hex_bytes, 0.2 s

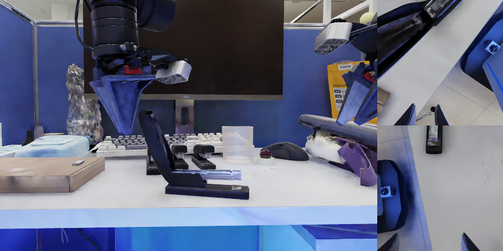R 222 1 337, -56 82 9, 19 2 98, 55. L -89 13 336, 6 100 7, 55 2 -83, 19. Camera 117, 0 4 100, 100 0 0

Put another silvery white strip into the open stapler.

8008008008008008005C178165580B81F7E9503C88
